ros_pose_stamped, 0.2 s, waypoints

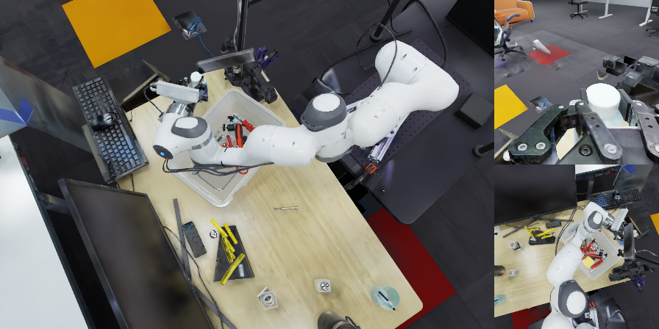R 454 -521 194, -75 -58 -31, -60 80 -5, 39. Camera 719 84 1252, -18 -22 -96, -77 64 0
pose: {position: {x: 0.4544, y: -0.5209, z: 0.1945}, orientation: {x: 0.244, y: -0.772, z: 0.204, w: 0.551}}
gripper: {position: 0.0394}

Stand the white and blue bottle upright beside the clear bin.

pose: {position: {x: 0.4321, y: -0.5333, z: 0.1713}, orientation: {x: 0.238, y: -0.772, z: 0.179, w: 0.561}}
gripper: {position: 0.0000}
